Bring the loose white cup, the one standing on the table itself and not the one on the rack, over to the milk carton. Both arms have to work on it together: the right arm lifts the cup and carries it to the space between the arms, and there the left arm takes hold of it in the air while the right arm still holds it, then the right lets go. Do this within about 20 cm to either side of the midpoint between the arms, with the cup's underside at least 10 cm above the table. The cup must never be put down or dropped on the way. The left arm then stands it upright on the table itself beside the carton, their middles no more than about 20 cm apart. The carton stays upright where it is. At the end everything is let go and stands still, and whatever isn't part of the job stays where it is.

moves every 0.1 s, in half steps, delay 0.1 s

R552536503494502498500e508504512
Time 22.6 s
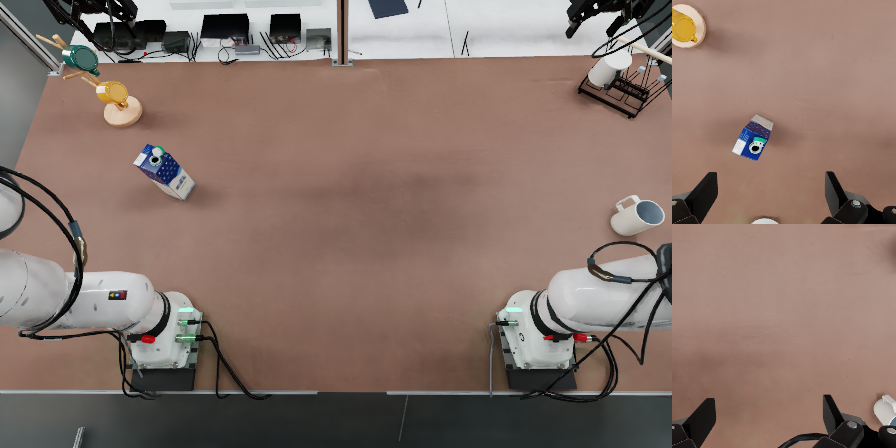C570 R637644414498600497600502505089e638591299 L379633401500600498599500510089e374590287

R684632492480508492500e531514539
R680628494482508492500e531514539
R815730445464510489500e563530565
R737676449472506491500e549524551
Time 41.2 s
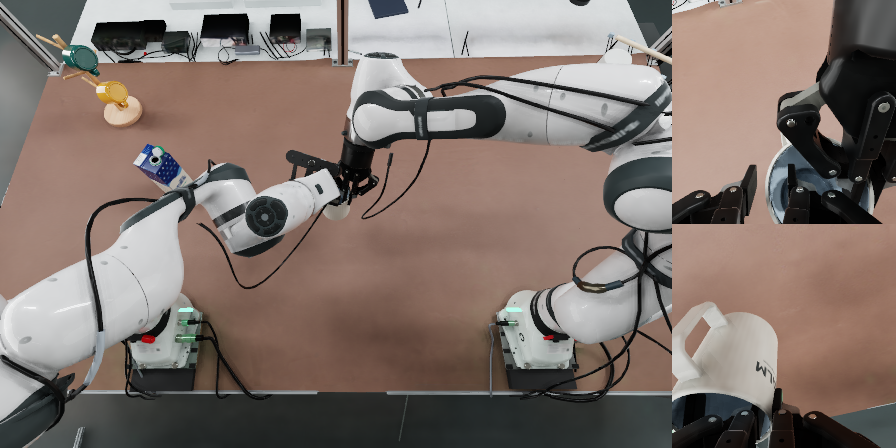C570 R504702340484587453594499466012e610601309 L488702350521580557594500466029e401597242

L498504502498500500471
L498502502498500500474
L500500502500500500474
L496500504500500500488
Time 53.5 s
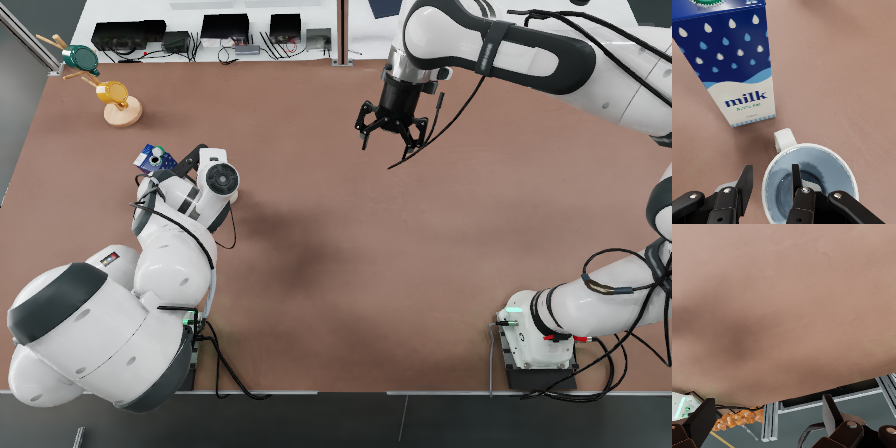C570 R523669352483587453594500466089e619594300 L393734367453580538561499579036e428612250

L514366476500502502540
L506384480500502506540
L498404484500500508539
L494440488498500508526
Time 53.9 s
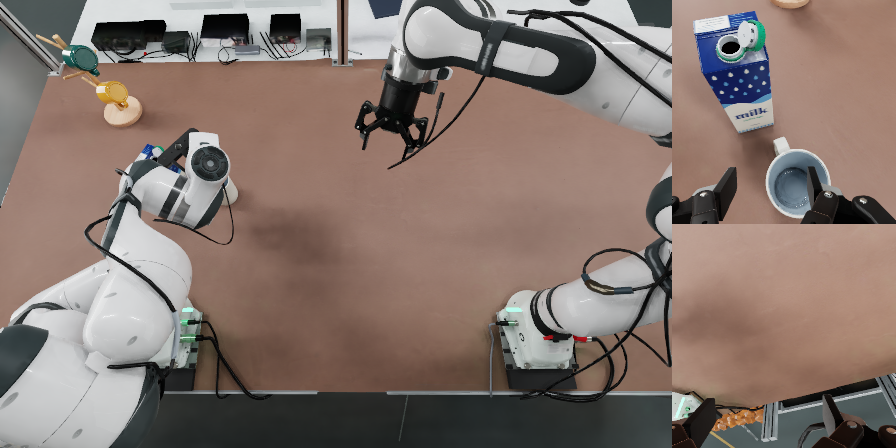C570 R523669352483587453594500466089e619594300 L397715365456581538562497578062e419612233

L494466490498498508514
L494484492496498506500
L494492490494498506500
L496496490494498504500
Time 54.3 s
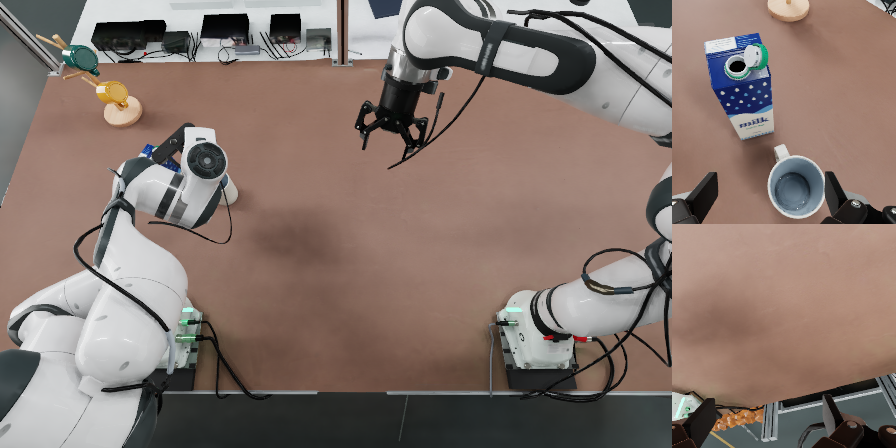C570 R523669352483587453594500466089e619594300 L397708365454580540562496578089e418615227

L496496490494498504500
L498496494
L500496496
L502500496
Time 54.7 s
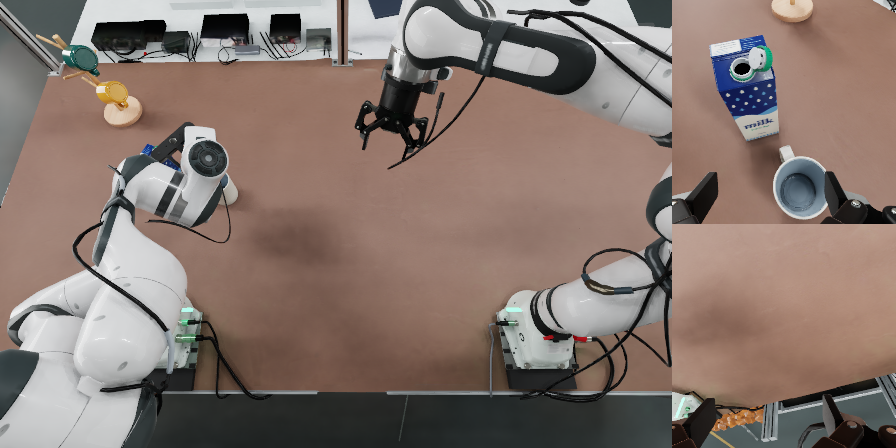C570 R523669352483587453594500466089e619594300 L396708364453580538562499579089e418615228

L502502496
L502504498
L502504498
hold
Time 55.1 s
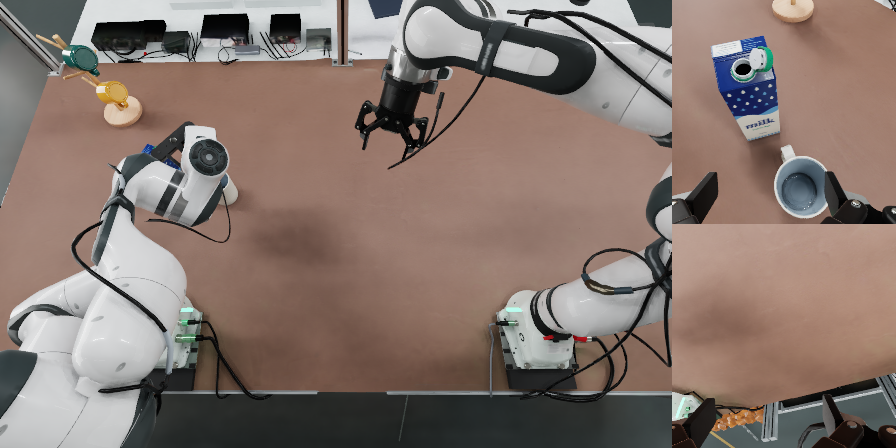C570 R524669352483587453594500466089e619594300 L396707364453580537562500579089e417615227

hold
hold
hold
hold
hold
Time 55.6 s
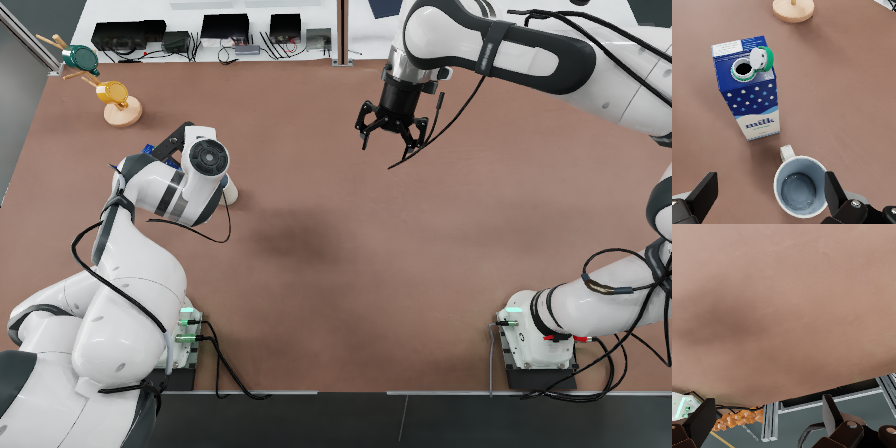C570 R524669352483587453594500466089e619594300 L396707363453580538561499579089e417615227

hold
hold
hold
hold
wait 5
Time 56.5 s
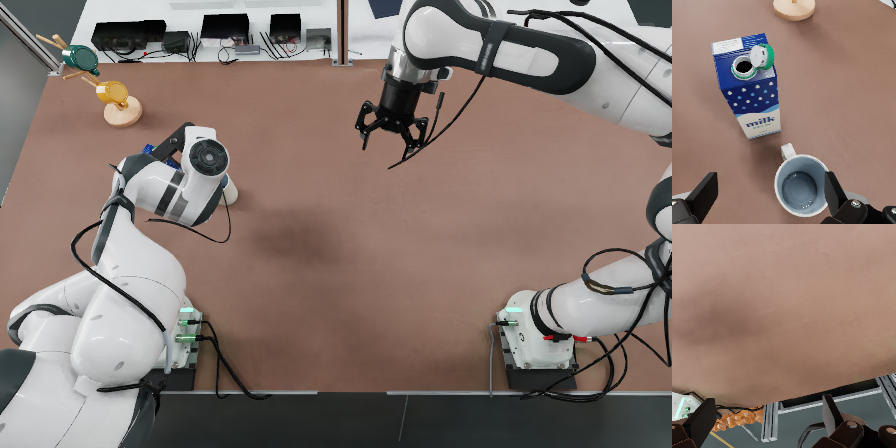C570 R524669352483587453594500466089e619594300 L396708363453580537561500579089e417614228

hold
hold
hold
hold
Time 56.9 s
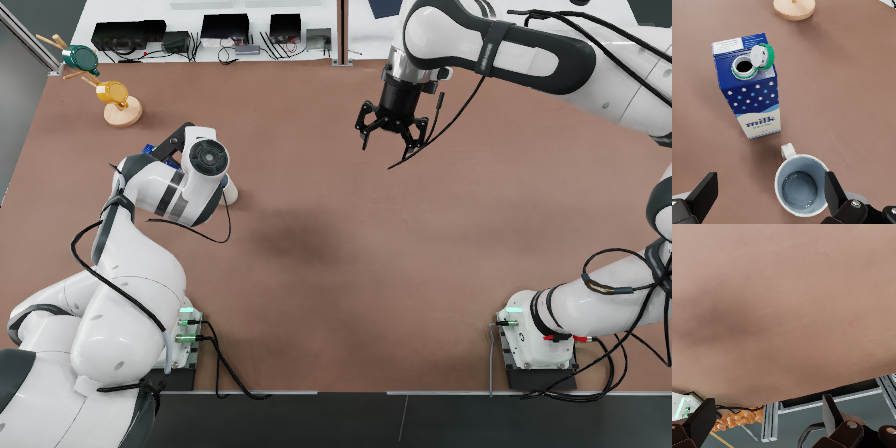C570 R524669352483587453594500466089e619594300 L396708363453580537561500579089e417614228

done
